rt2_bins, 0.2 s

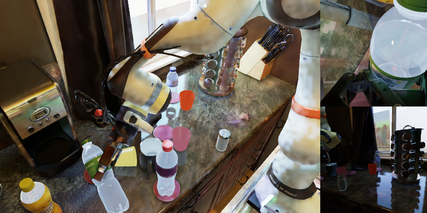R 368 442 164, -27 83 -49, 44 -35 -83, 58. Camera -7 548 749, 55 -50 -66, -67 -74 0

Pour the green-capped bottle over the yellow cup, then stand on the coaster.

0 131 106 120 118 188 91 205
